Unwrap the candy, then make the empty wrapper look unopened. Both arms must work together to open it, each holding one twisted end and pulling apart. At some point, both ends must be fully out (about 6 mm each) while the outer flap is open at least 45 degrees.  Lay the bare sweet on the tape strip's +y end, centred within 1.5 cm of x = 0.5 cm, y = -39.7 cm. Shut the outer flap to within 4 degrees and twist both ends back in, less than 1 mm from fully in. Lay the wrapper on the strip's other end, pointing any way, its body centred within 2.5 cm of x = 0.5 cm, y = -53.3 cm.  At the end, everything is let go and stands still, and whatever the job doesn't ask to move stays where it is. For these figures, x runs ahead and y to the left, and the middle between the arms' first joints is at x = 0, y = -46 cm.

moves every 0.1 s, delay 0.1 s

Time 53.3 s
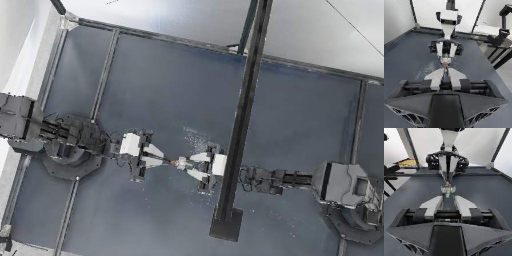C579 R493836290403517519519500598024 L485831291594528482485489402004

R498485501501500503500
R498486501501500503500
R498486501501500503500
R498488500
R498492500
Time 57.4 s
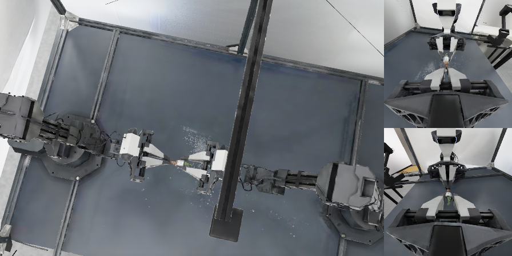C579 R492830290403514519520509598020 L485831291594528482485489402004

R501500502440508511500 L503498500
R501501502440508511500 L503498501
R501501503441508512500 L502498501
R501501503441508512500 L502499502
R500502504441508511500 L502499502
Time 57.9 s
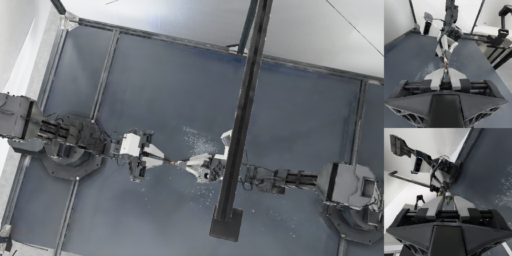C579 R492829289403514518519593531020 L485830291594528482484489402004

R500503505440508511500 L501500503
R501503505441508511500 L501500502
R501505504441508511500 L501501502
R501505504441509511500 L501501502
R501505503464506506500 L501502501
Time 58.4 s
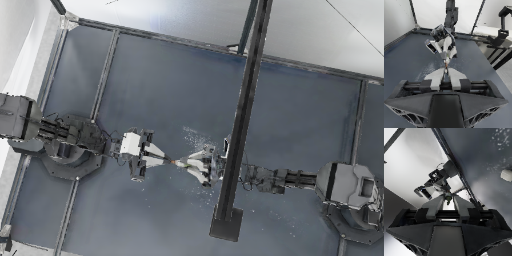C579 R492829289403513518498577436020 L485829292595527482484489402004

R501506502486502502500
R500506501
R500505501
R500505501
R501505502
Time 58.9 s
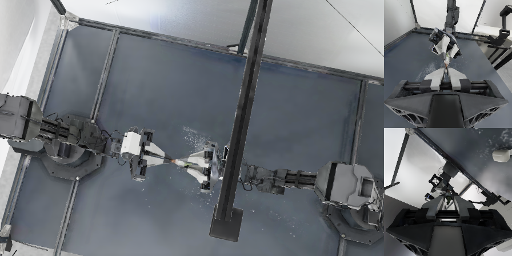C579 R492829290403514519493560420020 L486830292594528482485489402004

R500504501
R500504502
R500503502
R501503501 L500498500
R501503501
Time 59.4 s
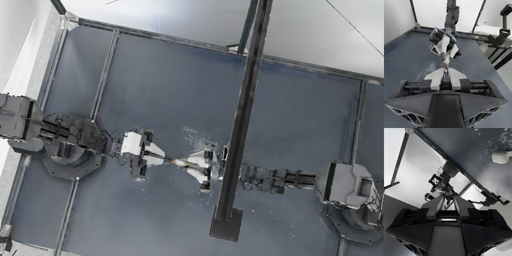C579 R492829290403513519493561421020 L485830292594528482485489402004

R500503502
R500502502
R500502502
hold
R501502501
R501501501
R501502501
hold
R501502500
R501501500
R500501501500500500514
R500501500500500500508
hold
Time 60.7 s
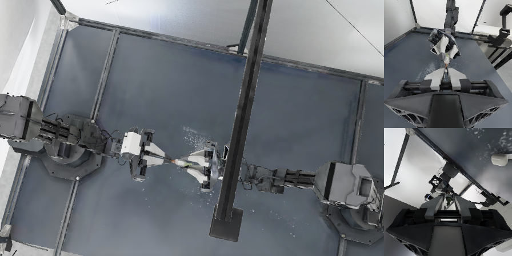C579 R492830291403514520493561421027 L486830292594528482484489402004

R499498494 L500502501
R498497492 L500502500
R498497493 L500502500
R498498493 L500502501
R506498494
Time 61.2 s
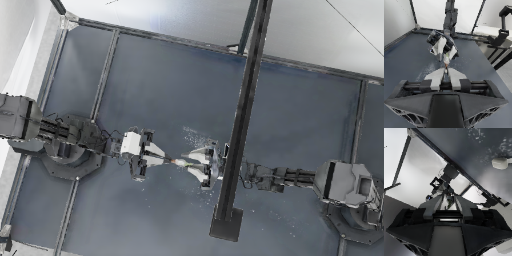C579 R492830292403514520492561421028 L486830292594527482484489402004

R511496495
R514495497
R513491498
R512491499
R511491500
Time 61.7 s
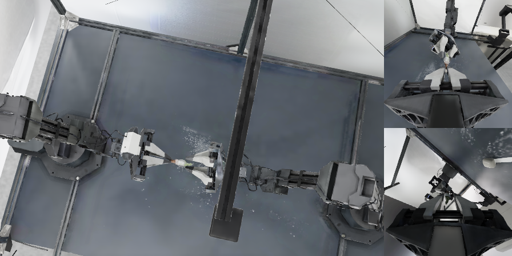C579 R496831289403515519494561421028 L486830292594528482484489402004

R510491501
R510491501
R508492501
R506493502
R504494502
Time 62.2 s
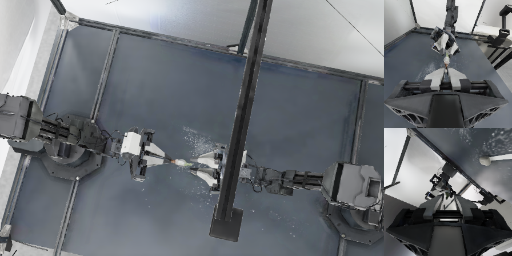C579 R499830288403514518494561421028 L486830292594528482484489402004

R503494503
R503494503
R503494503
R503494503
R502495503500501501472
R502497503500501500472
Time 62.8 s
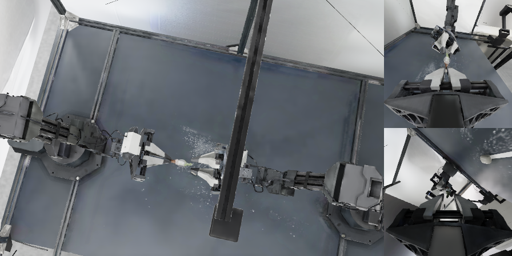C579 R500829288403514518494561421021 L486830292594528482484489402004

R502499502500501500486
R501500501
hold
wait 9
R500501500500500500514
R500501500500500499514
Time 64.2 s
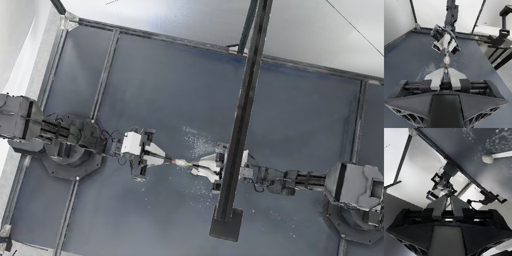C579 R500828289403513519493561421006 L486830292594528482485489402004

R500501500500500499510
hold
hold
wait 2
R502498499
R504499498
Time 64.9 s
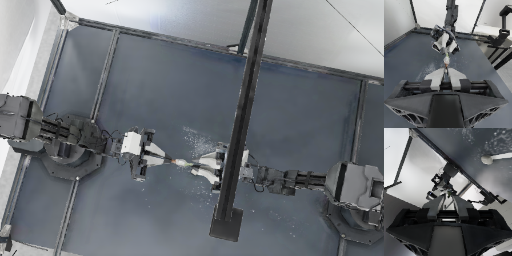C579 R500829289403514520493561421018 L486830292594528482484489402004

R503499499
hold
hold
hold
R500498500500500501482
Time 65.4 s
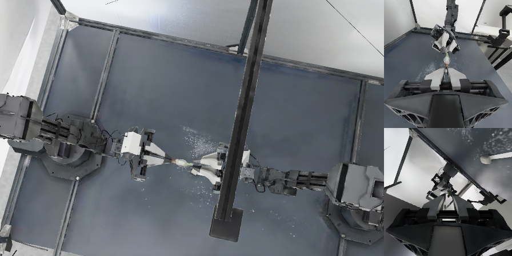C579 R501829289403515520493561421018 L486830292594528482484489402004

R500499500500500501482
R500499500500500500494
hold
hold
hold
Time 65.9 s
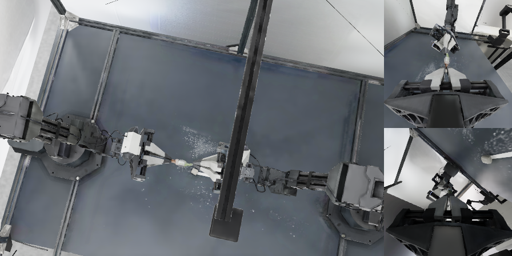C579 R501828289403514520493561421000 L486830292594528482484489402004

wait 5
R500500499500500500518
R500500500500500501518
R500500500500500501513
hold
R500502500
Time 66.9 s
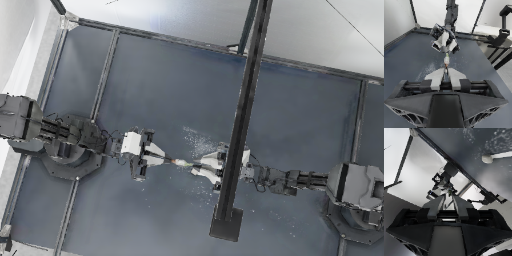C579 R501828289403514520493561421018 L486830292594528482485489402004

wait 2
L501500500
L503500501
R500502500 L503500502
L503499502
R500502500 L503498501
L503498501
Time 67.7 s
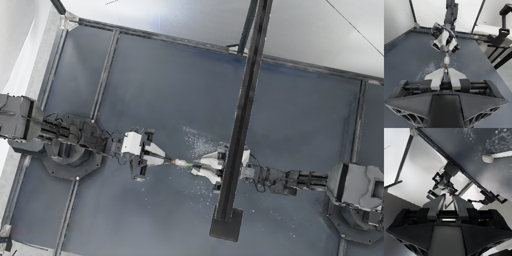C579 R501828289403513520492561421018 L486830292594529481484489402004

R500502500500500499482 L503498501
R500502500500500499482 L503498501
R500502500500500499494 L503498501
L502498500
L502498500
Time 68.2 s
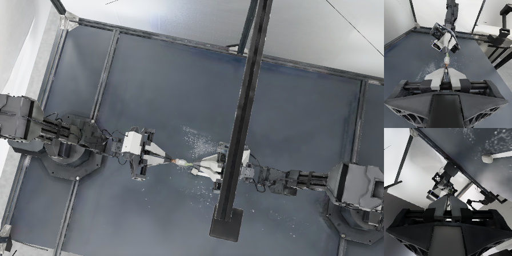C579 R501828289403514520493561421000 L486830292594529482484489402004

L502498500
L502498500
hold
hold
hold
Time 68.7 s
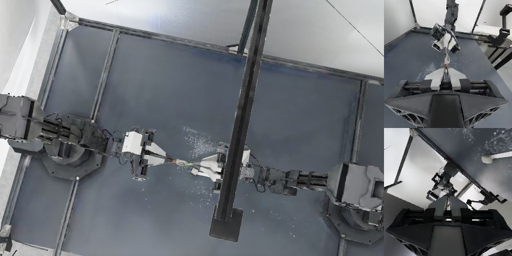C579 R501828289403514520493561421000 L486830292594528482484489402004

hold
hold
hold
hold
R500499500500500501518
R500500500500500500518
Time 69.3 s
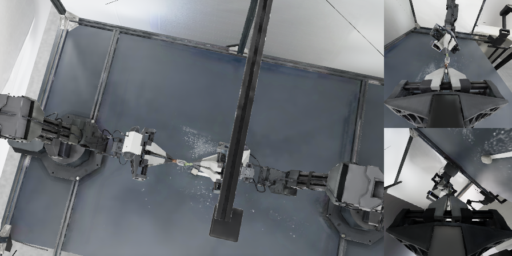C579 R501828289403514520493561421002 L486830292594528482484489402004

R500499500500500500513
L498502500
L498502500
L498502500
hold
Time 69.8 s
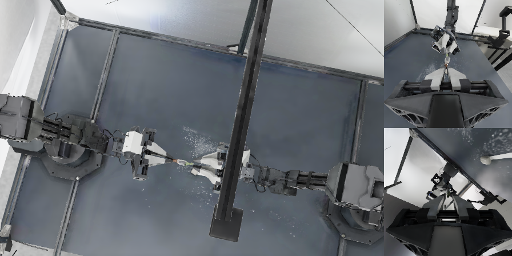C579 R501829289403514520493561421018 L487830292594527482484489402004

L501502500
L504501500
R500498500 L503501500
L503499500
hold
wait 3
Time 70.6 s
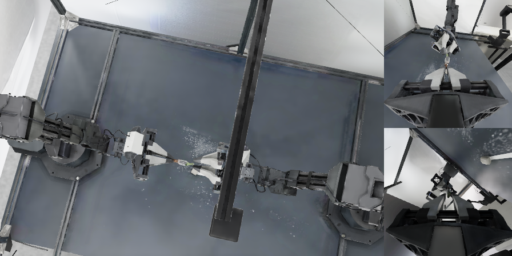C579 R501829289403514520493561421018 L487830292594528482484489402004

R500499500500500501482
R500498500500500501482
R500499500500500500494
hold
hold
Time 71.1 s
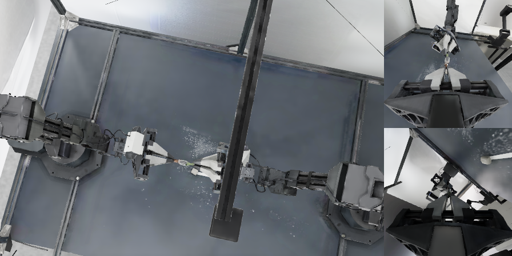C579 R501829289403514520493561421005 L488830292594528482484489402004

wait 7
R498499500 L501501500
R498499500 L502500500
R497499500 L503499499
R497499500 L503499499
R496499500 L503499500
R496499500523496496496
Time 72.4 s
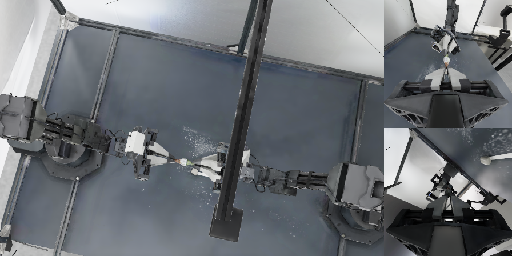C579 R501829289403515520493561421005 L488830292594528482484489402004

R497500500546493492496
R497499500559492490496
R497499499561492489496 L502498499
R497499499561491489496 L502498499
R497499498561491489496 L502498499
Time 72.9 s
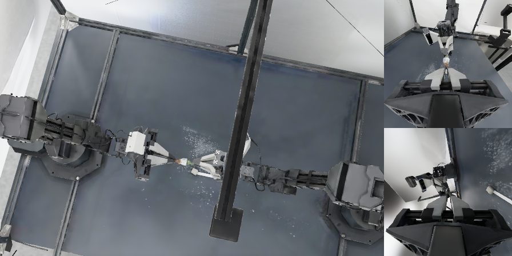C579 R501829290403514520512598487005 L488830292594529482484489402004

R497499498561491488496 L502498499
R498500497561491488496 L502498499
R497500497561491488496 L502497499
R497501497560491488496 L502497499
R498502497560492488496 L501498499
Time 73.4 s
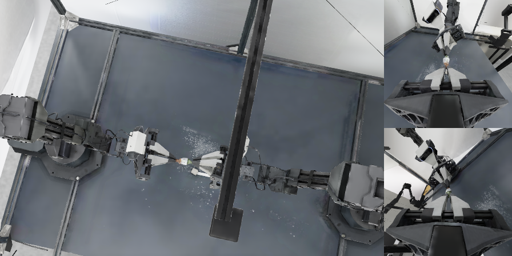C579 R501828290403514520524567571005 L489830293594529482485488402004

R497502497560492488496 L501498499
R497503497537495492496 L502498499
R497503497513498497496 L502499499
R497503497 L502498499
R497503498 L502498499
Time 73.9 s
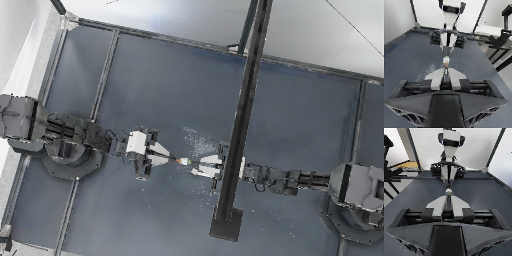C579 R501828290403513520520498598005 L489830293594529482485488402004

R497503498 L502498499
R497503498 L502498499
R497503498 L502498499
R497503498 L501498499
R497502498 L501498499
R497503498 L502498499
R497502498 L502498499
R497502498 L502498499
R497503498 L502498499
R497502498 L501498499
R497502498 L502498499
R497502498499500500528 L501498499
R497502498499500500528 L502498499
R498503498499500499520
R499503503
R499502504 L500500498
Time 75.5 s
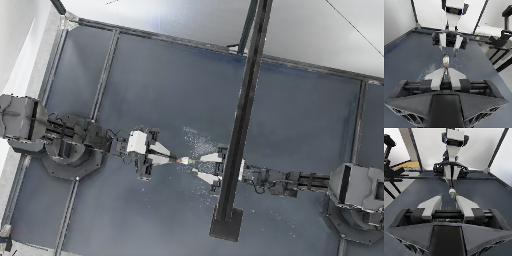C579 R500828288403514518518498598031 L489830293594529483486488402004

R499503504 L500499498
R499502504 L500499498
R514502501499501499508 L510507495501501501496
R528503498499501498508 L521514492502501502496
R537501496499501498505 L525519490503502503496
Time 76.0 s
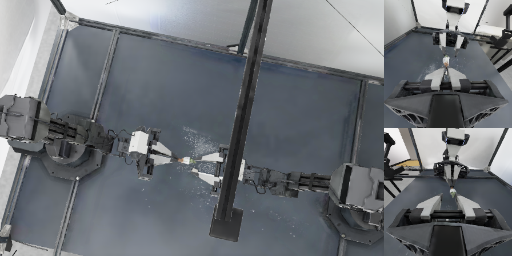C579 R501829288403515518518498598035 L490831293594529483486488402004

R540499496499502498500 L527521487503502504496
R542501495499502498500 L528520488503502506496
R543506494498501496500 L527519490503501506496
R543508494498501496500 L527519491503500506496
R544508493498501496500 L528520490504500506496
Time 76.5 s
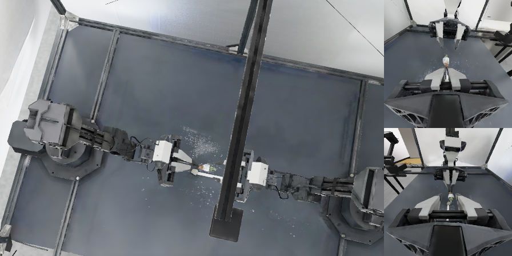C579 R517827284403517519519498598039 L505836289593532482484492402004

R543510493498502496500 L527519490503501506496
R543510493498502496500 L526520491503501506496
R544512491498501495500 L527521491503501506496
R542513490498501495500 L526520490503501506496
R539513491498501495500 L520523491503500506496
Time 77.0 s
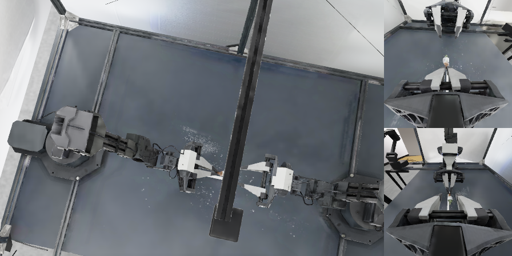C579 R536828280404521520520499598039 L521844284591539483484496401004

R536514492498501495500 L513523494503500505496
R530513492498500495500 L508522495502500505497
R526513493498500495500 L506518496501501504496
R522513494498500496500 L503515497501501504496
R518513495498500496500 L501512498501500503496
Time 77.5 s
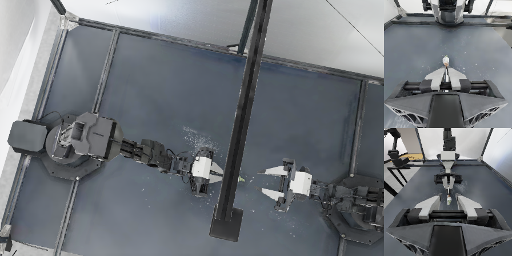C579 R548829277405523520521499598039 L529852282589544485483499401004

R512513496498500496500 L499510499
R507512497499500496500 L496510499
R506512498499500496500 L495509499
R505512498498500496500 L496508499
R505512498498500496500 L495509499
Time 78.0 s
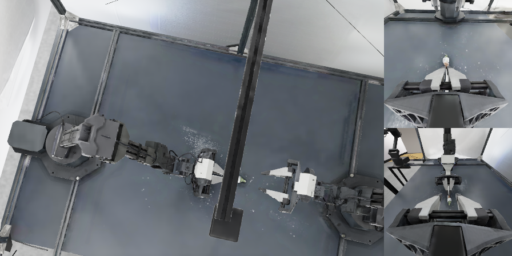C579 R551829277405524521521499598039 L530856282588545485484499401004

R505512497498500496500 L495507499
R504511498499500497500 L495505499
R502508499 L495502499
R502504500 L495501499
L495501499
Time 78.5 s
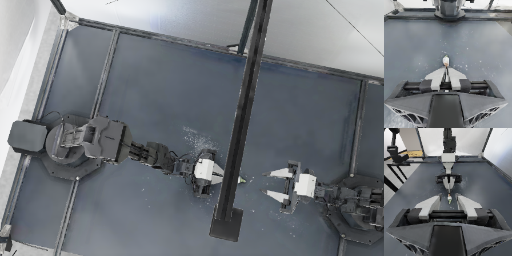C579 R552832276406527520521499598039 L530858282588545485484499401004

L495501499
L495501499
L495501499
L496500499
L496501500
L496501500
L498500500
hold
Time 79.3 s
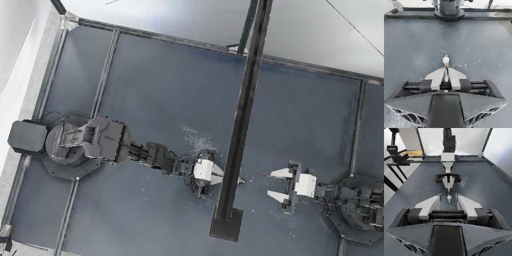C579 R552832276406527520521499598039 L529858282588545485483499401004

hold
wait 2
L500500500500500500525
L500500500500500500525
L501499500500500500517
L501498500
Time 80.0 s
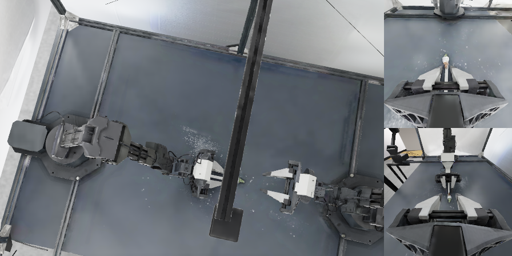C579 R552832276406527520521499598039 L529859281587546485483499401026

hold
L502498501
hold
L495485502
L487473504
L489475503
L488476503
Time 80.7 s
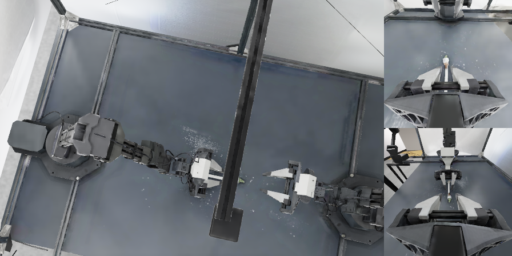C579 R552832276406527520521499598039 L526853282587546485483499401027

L486478503
L485477503
L490486502
L492490501
L491492501
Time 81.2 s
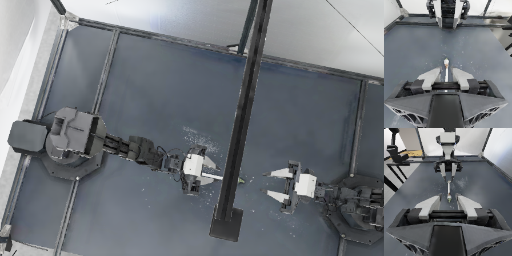C579 R552832276406527520521499598039 L522845283588546485484499401027

L492490501
L492492501
L493494500
L494495500
L495495500
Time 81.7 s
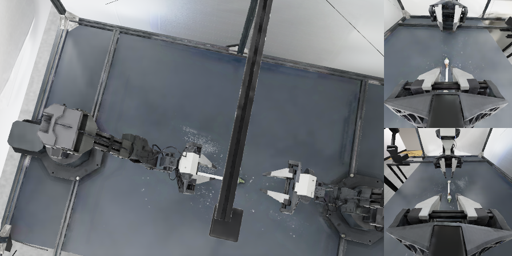C579 R552832276406527520521499598039 L518840284588546485484499401027

L494495500
L495497499
L497500499
L499501499
L499502499
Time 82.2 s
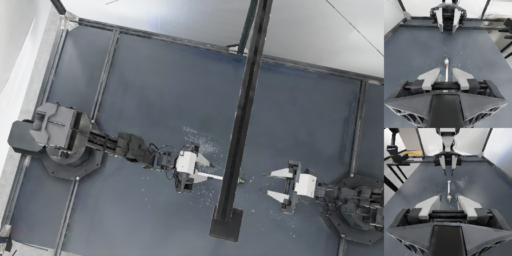C579 R552832276406527520521499598039 L517838284588546485484498401027

L500502499
L500502499
L500502499
hold
L500502499
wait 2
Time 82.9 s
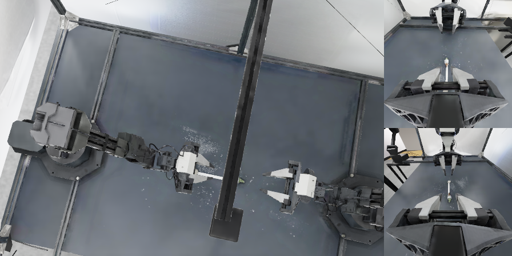C579 R552832276406527520521499598039 L517838284588546485484499401027

hold
hold
hold
hold
hold
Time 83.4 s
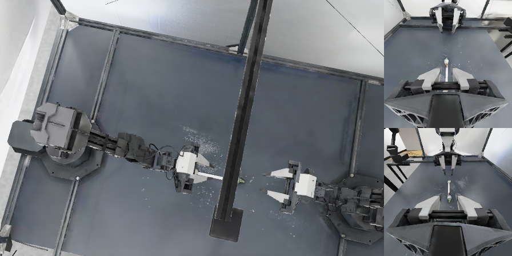C579 R552832276406527520521499598039 L517838284588546485483499401027

hold
hold
hold
hold
hold
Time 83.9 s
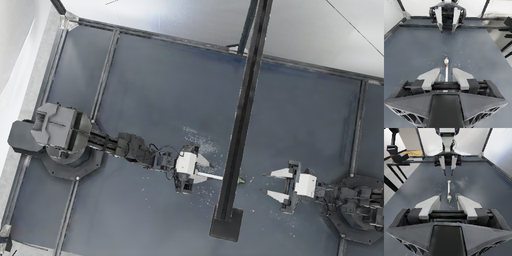C579 R552832276406527520521499598039 L517838284587546485483499401027

done
